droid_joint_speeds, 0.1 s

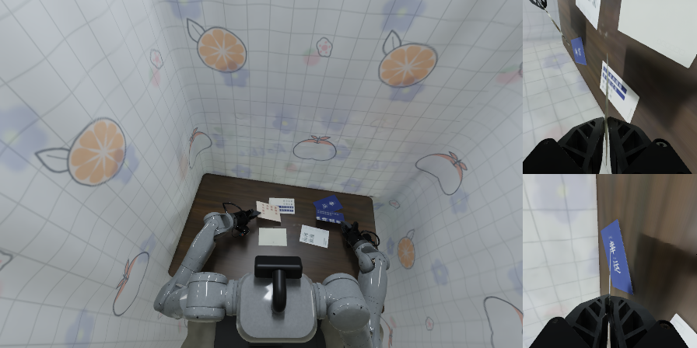R joints -121 -69 122 -113 135 28 -36, 390 -354 88, 86 25 -44, -47 7 -88, 1. L joints 89 -52 -74 -112 61 -39 -32, 423 61 106, 47 -74 -48, -9 50 -86, 1. Camera -98 48 1220, 56 0 -83, 3 -100 1

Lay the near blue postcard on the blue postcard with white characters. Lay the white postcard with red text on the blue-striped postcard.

[0.58, 0.42, -0.22, 0.49, 0.41, -0.16, -0.54, 1.00, -0.71, -0.09, 0.49, 0.38, 0.00, -0.02, -0.19, 1.00]
